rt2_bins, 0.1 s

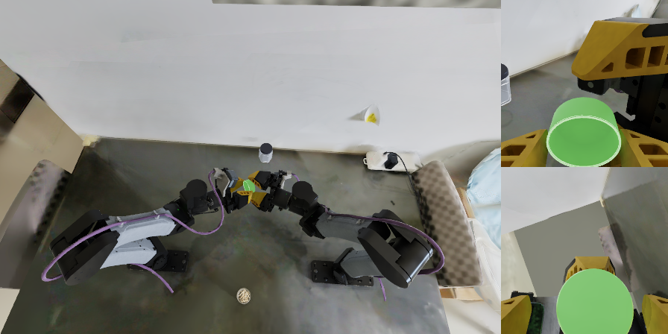R 227 8 175, 39 91 -12, -32 0 -95, 72. L 221 26 172, 49 -85 -19, -81 -52 26, 44. Camera -112 -8 930, 48 3 -88, 7 -100 0

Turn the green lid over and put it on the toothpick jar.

0 128 128 126 128 128 128 156 128 128 128 128 128 128 157
